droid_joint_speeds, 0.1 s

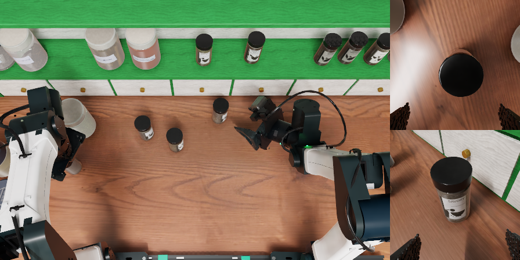R joints 6 104 36 31 -44 -24, 376 -105 80, 52 73 -44, 81 -58 1, 71. L joints 14 85 61 -60 -13 -55, 252 357 128, 5 25 -97, 94 -34 -4, 72. Camera 31 32 906, 36 0 -93, 0 -100 0

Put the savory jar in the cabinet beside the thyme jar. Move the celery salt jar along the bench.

[-0.01, 0.00, 0.01, -0.02, -0.01, -0.01, 0.30, 0.01, 0.01, 0.02, -0.01, 0.00, 0.01, 0.30]
